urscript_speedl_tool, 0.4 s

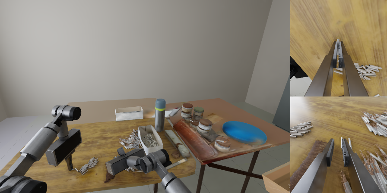R -144 551 576, -49 55 68, 81 0 58, 14. L -362 563 522, -1 100 0, 23 0 97, 3. Base. Camera 581, 0 34 94, 100 -1 0

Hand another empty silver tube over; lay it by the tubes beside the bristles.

speedl(in_tool([0.066, -0.107, -0.099, 0.18, 0.15, -0.39]), a=5) # right
rq_move(217) # right
speedl(in_tool([-0.147, 0.033, -0.130, -0.25, -0.03, 0.45]), a=5) # left
rq_move(255) # left
set_base([0.000, 0.000, 0.000])
